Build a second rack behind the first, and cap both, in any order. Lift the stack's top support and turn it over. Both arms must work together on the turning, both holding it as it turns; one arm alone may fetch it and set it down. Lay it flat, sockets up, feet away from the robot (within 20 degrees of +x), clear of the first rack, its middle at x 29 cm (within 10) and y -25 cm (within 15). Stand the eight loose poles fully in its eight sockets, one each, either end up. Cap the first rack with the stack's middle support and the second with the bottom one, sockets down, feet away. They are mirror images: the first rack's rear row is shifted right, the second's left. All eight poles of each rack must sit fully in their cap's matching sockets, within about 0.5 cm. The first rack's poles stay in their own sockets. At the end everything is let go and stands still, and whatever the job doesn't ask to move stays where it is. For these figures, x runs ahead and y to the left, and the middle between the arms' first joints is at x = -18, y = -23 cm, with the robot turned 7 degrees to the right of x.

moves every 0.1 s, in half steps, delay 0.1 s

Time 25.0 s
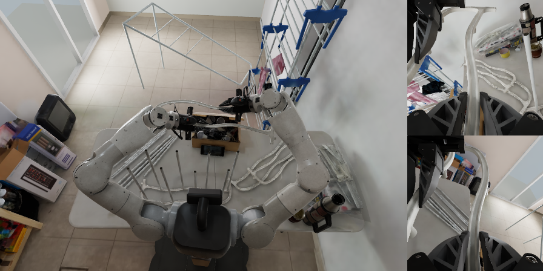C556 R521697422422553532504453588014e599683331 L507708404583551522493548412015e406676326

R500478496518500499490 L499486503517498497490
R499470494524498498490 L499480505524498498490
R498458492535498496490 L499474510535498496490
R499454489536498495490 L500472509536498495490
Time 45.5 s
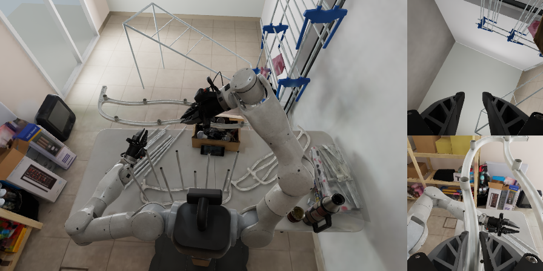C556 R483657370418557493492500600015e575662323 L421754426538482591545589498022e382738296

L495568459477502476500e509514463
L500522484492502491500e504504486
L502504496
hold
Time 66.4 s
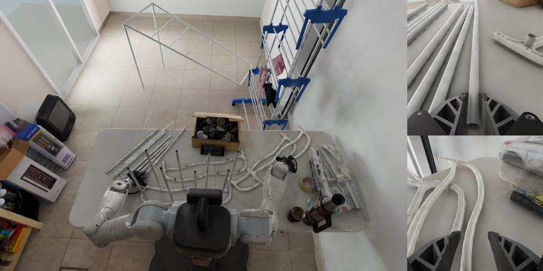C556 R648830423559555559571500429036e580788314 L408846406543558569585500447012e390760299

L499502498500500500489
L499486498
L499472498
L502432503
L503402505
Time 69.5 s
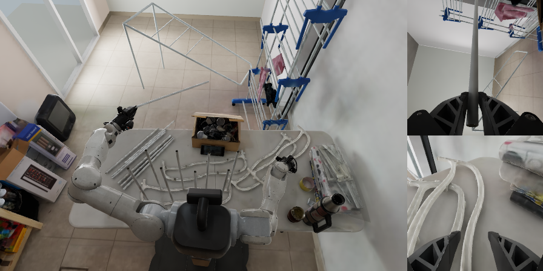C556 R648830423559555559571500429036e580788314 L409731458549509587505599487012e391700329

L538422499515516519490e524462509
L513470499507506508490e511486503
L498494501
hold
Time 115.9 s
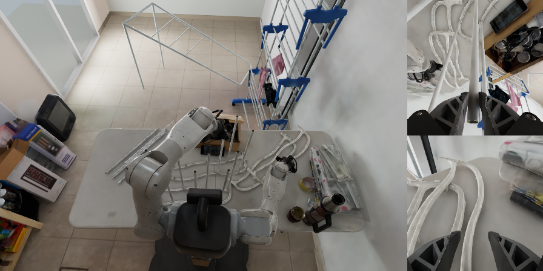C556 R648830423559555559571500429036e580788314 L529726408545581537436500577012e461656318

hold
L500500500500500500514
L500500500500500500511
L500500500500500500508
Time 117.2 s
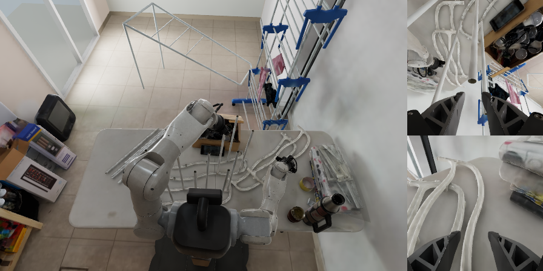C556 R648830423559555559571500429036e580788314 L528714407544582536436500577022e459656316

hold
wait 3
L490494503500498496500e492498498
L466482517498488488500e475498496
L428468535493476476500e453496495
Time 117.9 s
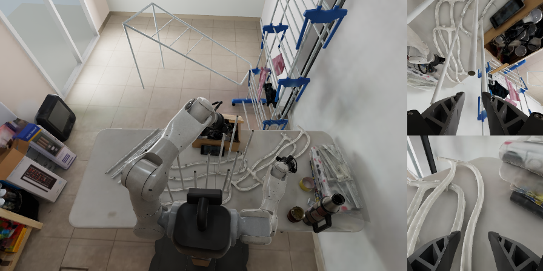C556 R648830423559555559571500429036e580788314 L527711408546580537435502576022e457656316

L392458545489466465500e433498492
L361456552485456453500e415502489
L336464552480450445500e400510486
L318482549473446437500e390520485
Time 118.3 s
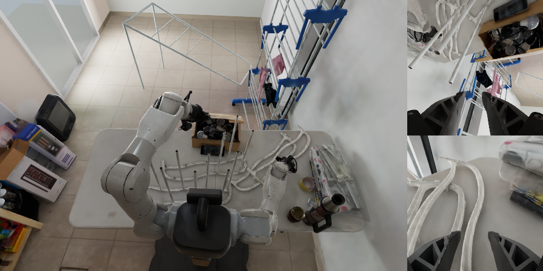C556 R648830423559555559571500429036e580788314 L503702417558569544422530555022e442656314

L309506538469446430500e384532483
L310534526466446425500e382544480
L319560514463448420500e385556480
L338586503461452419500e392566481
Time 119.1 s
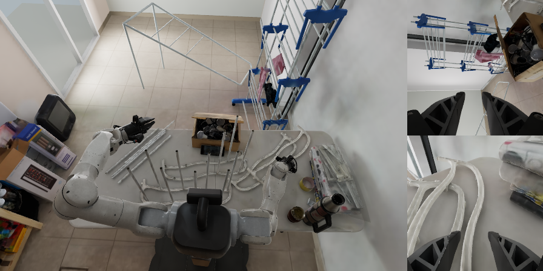C556 R648830423559555559571500429036e580788314 L437726424569523568494596474022e398679307

L473596476471482450500e458562494
L489574481478488462500e471548498
L498542488487492477500e485526497
L501516495495498491500e495510499
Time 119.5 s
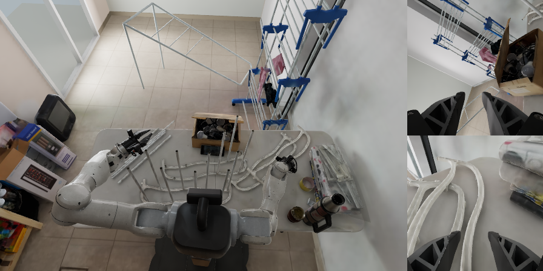C556 R648830423559555559571500429036e580788314 L431744420566514573529586457022e390690306

hold
hold
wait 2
L482506505498494501500e498504497
L434522522497482506500e490520490
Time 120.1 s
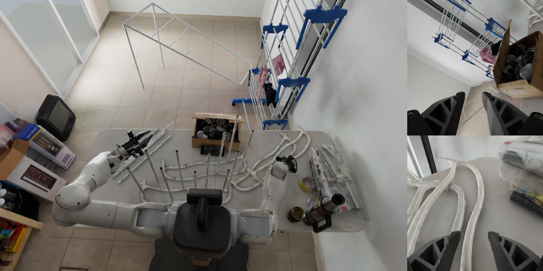C556 R648830423559555559571500429036e580788314 L431745419566514574531584456022e389692306

L374546538494466510500e476546482
L322578544487454510500e468572481
L294616539476446507500e467592487
L287654527465442504500e472606500
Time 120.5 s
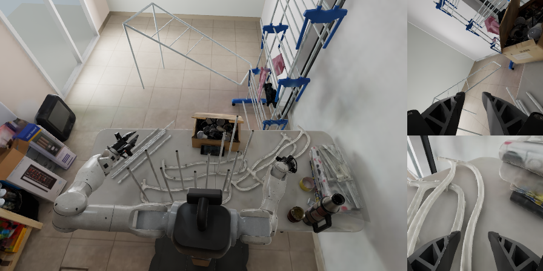C556 R648830423559555559571500429036e580788314 L402759427543525587537583458022e384703304

L313688512455444498500e480612518
L353708501448450493500e491612540
L402708494444458491500e503604558
L445686492443466489500e514586573
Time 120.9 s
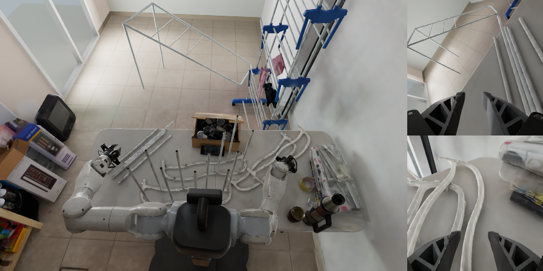C556 R648830423559555559571500429036e580788314 L368802428511557582556564448022e381726309

L479652496446472490500e523566581
L498606504454478492500e528546581
L507568508465484495500e529528571
L504536507474488499500e525514555
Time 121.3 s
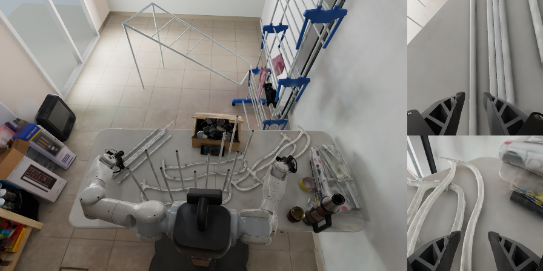C556 R648830423559555559571500429036e580788314 L366832427504583555571537440022e386739324

L501514506484492500500e514506533
L499502505e505502513
L496500500
hold
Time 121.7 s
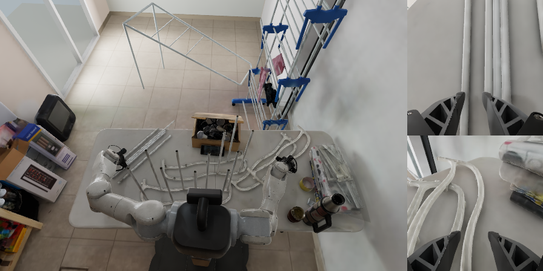C556 R648830423559555559571500429036e580788314 L366836428502588547574531440022e389741331

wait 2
L501500502
L503504505
L506506506
L506506506502502499500
L503506505
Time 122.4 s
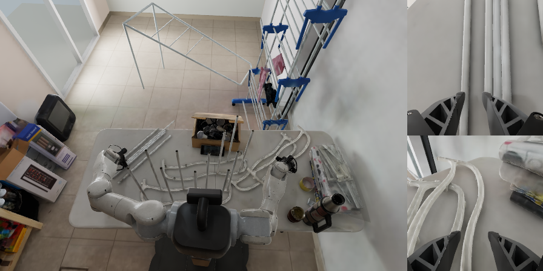C556 R648830423559555559571500429036e580788314 L367836429502588547574531440022e389742332

L504510502
L505510501
L504508502
L505508504
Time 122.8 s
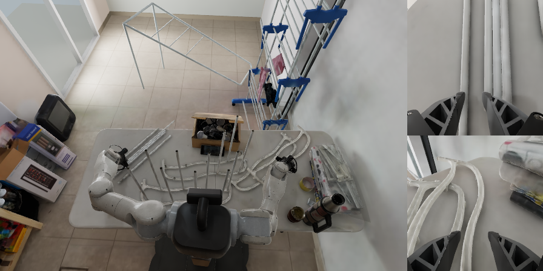C556 R648830423559555559571500429036e580788314 L368837430502588548573531440022e390743333

L505510504
L504510502498502501500
L504508502
L505508504
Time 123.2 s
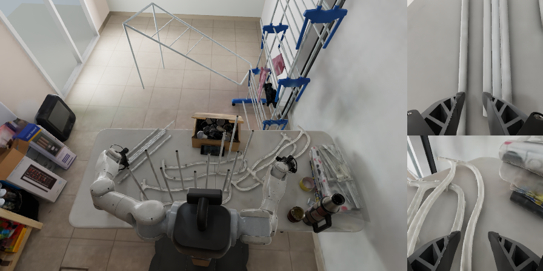C556 R648830423559555559571500429036e580788314 L369839431502588547573531439022e391744335

L503506505
L503506505
L505508504500502500500
L505508504
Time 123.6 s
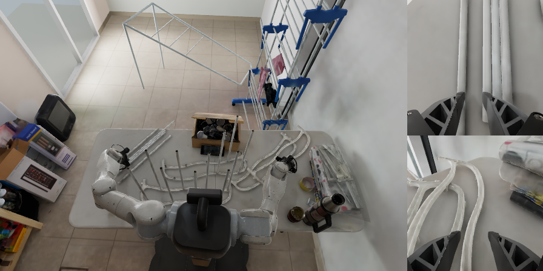C556 R648830423559555559571500429036e580788314 L370840432503588547573531439022e392745336

L503510501
L502508499
L502508499
L499510498
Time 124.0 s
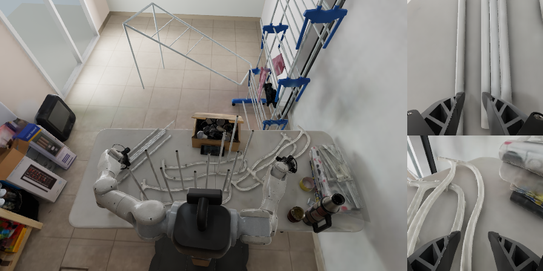C556 R648830423559555559571500429036e580788314 L371841433503588547573531438022e393745337

L499512498
L498512497
L501510497
L501510497
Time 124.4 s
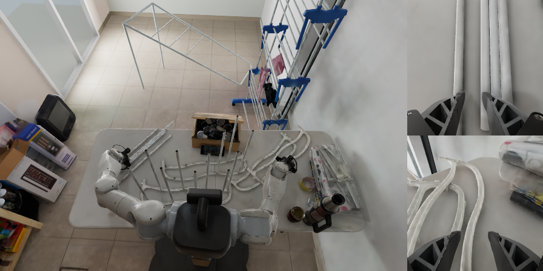C556 R648830423559555559571500429036e580788314 L370842433503588547572531438022e394746338

L501512497
L502516496
L503520494
L500500500500500500500
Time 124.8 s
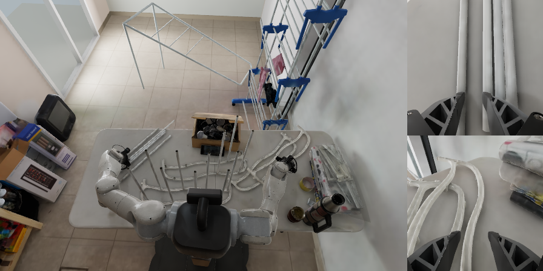C556 R648830423559555559571500429036e580788314 L369842434502587549573532439021e394747338

L500500500
hold
hold
hold
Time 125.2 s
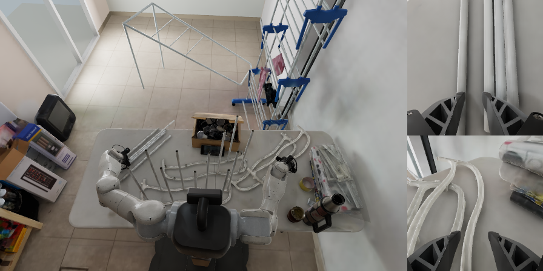C556 R648830423559555559571500429036e580788314 L369843434502587548573532439021e394747338

hold
L500472500
L500444500
L499458503
L506488503
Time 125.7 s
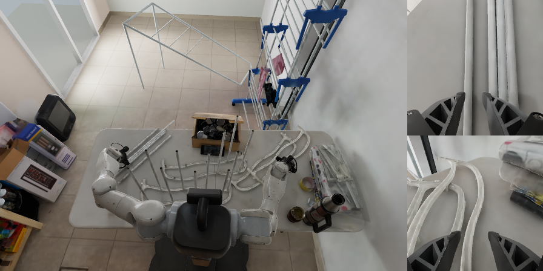C556 R648830423559555559571500429036e580788314 L369837434502588548573532439021e392744336

hold
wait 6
L501502502
L504504502
L506508503
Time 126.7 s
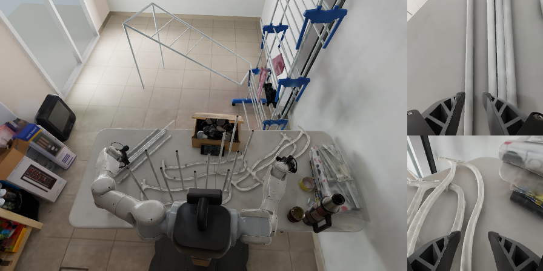C556 R648830423559555559571500429036e580788314 L370836434502587548573532439021e392743336

L508508502
L508508502
L509508504
L510508506
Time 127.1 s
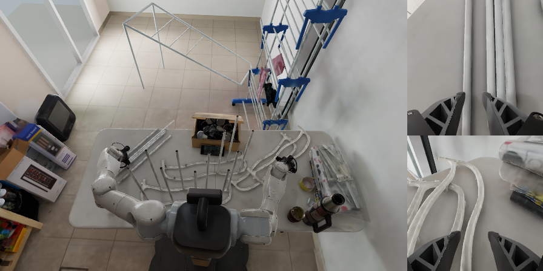C556 R648830423559555559571500429036e580788314 L371837434502588548572532439021e392744336

L506508503
L505506501
L506506503
L509506504
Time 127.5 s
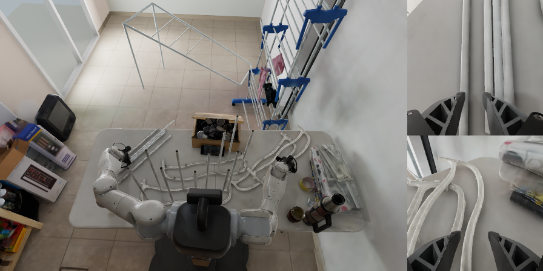C556 R648830423559555559571500429036e580788314 L371838435502588548572532439021e393745337

L509508504
L508508502
L509508504
L508508502497500499500
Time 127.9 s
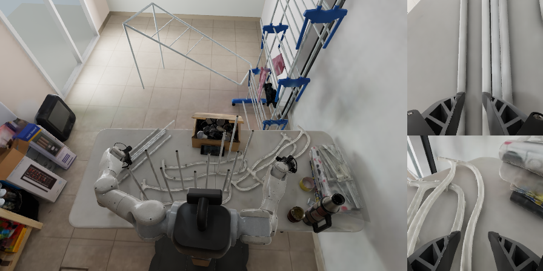C556 R648830423559555559571500429036e580788314 L373840436502588548572532439021e393745338

L509508504
L507508505
L505504504
L503506501
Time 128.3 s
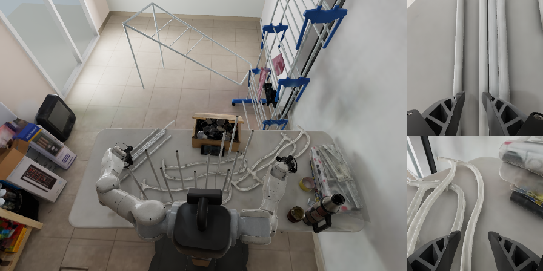C556 R648830423559555559571500429036e580788314 L374841436502588547573531439021e395746339

L500510500
L502512499
L502512499
L502510499
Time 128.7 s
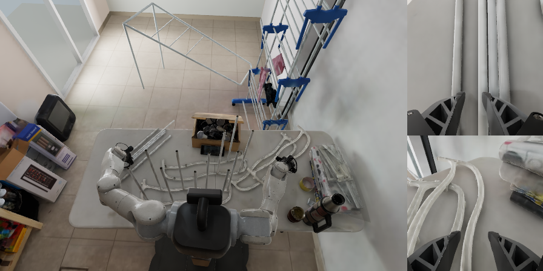C556 R648830423559555559571500429036e580788314 L374842436502588547573531439021e395747340

L502510499
L503514498
L500500500
L500500500500500500500
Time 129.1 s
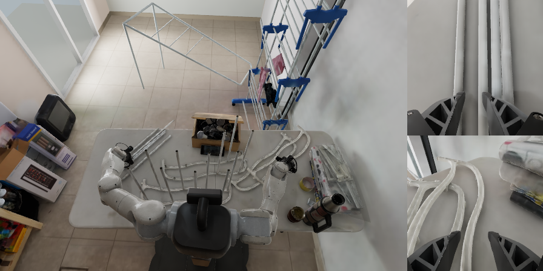C556 R648830423559555559571500429036e580788314 L374842437502588548573532439021e396748340

hold
hold
hold
hold
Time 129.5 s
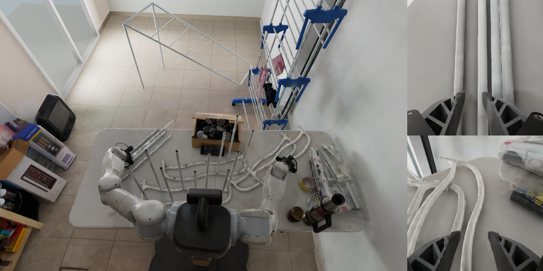C556 R648830423559555559571500429036e580788314 L374842437502588548573532439021e396747340

L500474500
L500446500
L500456504
L507484505
L505498501
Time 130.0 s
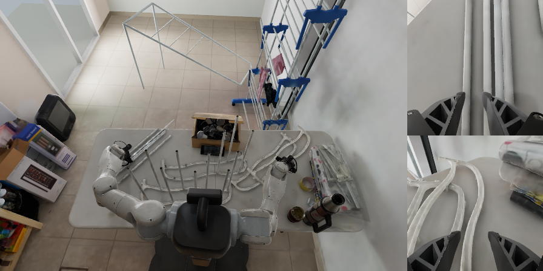C556 R648830423559555559571500429036e580788314 L373836437502588548573532439021e393744338

hold
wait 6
L497502499
L495504496
L494506494
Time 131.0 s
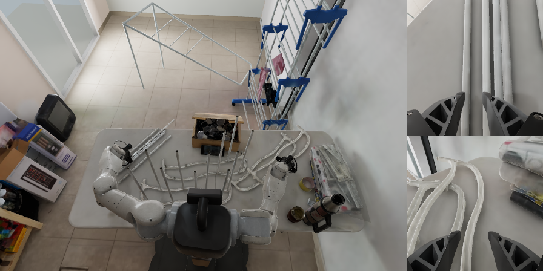C556 R648830423559555559571500429036e580788314 L374836437502587548573532439021e393744338

L493508492
L493508492
L492508491
L492508491
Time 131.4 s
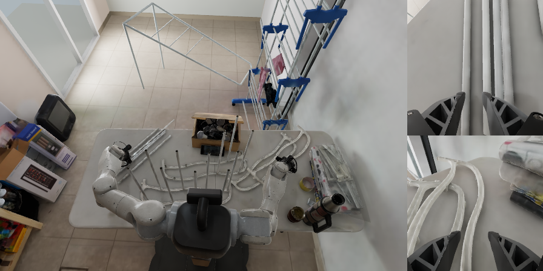C556 R648830423559555559571500429036e580788314 L373836436502587549572532439021e393744337

L495508491
L496508493
L496508493
L493510492
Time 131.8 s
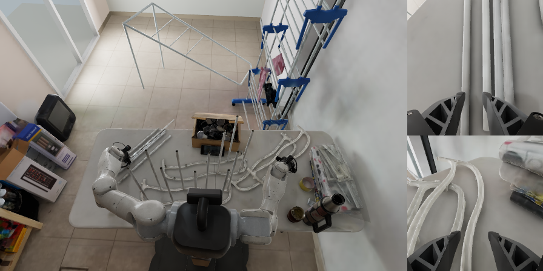C556 R648830423559555559571500429036e580788314 L372837435502587549573532439021e392744337

L492510491
L495510491
L495508491
L492508491497500499500
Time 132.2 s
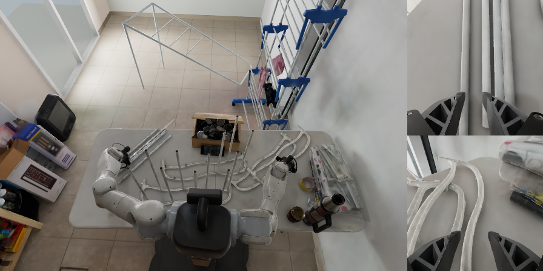C556 R648830423559555559571500429036e580788314 L371838434502587549572532439021e392744336

L493508492
L497508495
L500508493
L498510492
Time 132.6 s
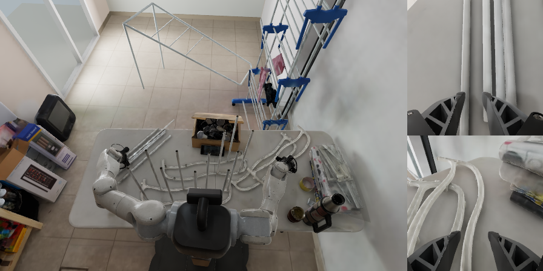C556 R648830423559555559571500429036e580788314 L369839433502588548573531439021e392745336

L495508491
L495510491
L495510491
L493508492
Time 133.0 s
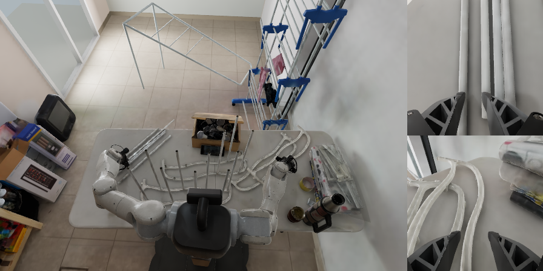C556 R648830423559555559571500429036e580788314 L368840432503588548572531439021e392745336

L496506493
L499510494
L500512496
L501514497
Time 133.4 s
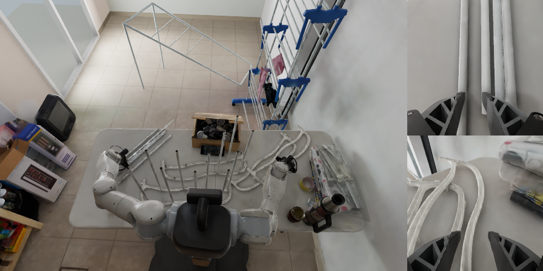C556 R648830423559555559571500429036e580788314 L367841431502588548573531439021e392745336

L502514499
L502512499
L503512498
L505516497
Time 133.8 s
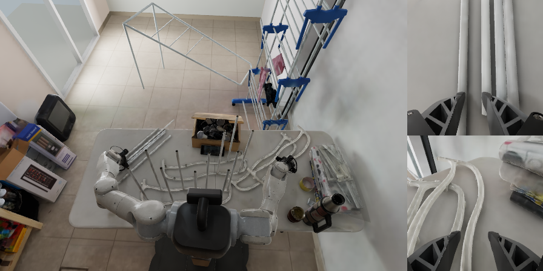C556 R648830423559555559571500429036e580788314 L367842431502588548573532439021e393746337

L506520494
L509522492
L500500500500500500500
L500500500
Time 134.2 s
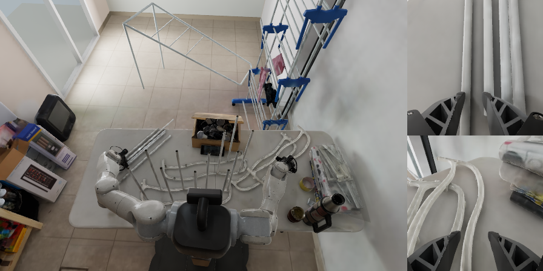C556 R648830423559555559571500429036e580788314 L366843432502587549573533440021e394747337

L498496504
hold
L504502502
L503502501
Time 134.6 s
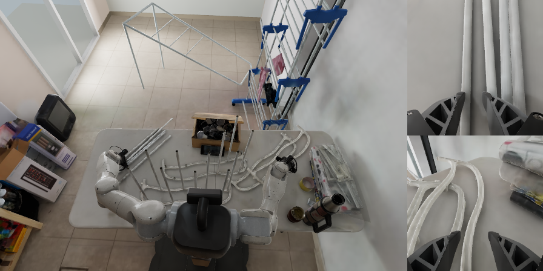C556 R648830423559555559571500429036e580788314 L366843432501587549573533440021e393747337

L503474501
L502446499
L501458502
L506488503
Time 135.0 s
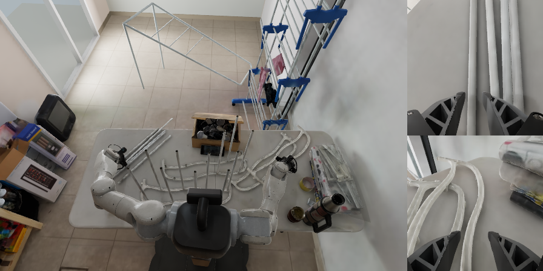C556 R648830423559555559571500429036e580788314 L365837432501587549573533440021e391744335

L505502501
hold
hold
hold
